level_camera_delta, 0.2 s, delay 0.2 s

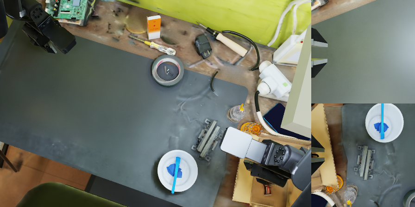R 227 671 49, -8 99 12, 39 -9 92, 9. L -303 769 397, 0 100 -1, -63 0 -78, 20. Camera 873, 0 96 27, 100 0 0

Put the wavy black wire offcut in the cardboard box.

R553514468491488494491 L500500500500500500501
